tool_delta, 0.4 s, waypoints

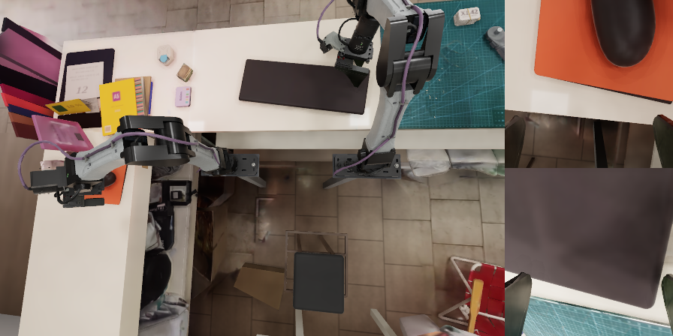R 218 831 422, -18 93 -31, 24 35 91, 87. L -625 727 51, -64 76 -6, -9 1 100, 86. Camera 856, -16 98 13, 99 16 0

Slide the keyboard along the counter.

R513450526504511521500 L516507488496508503501
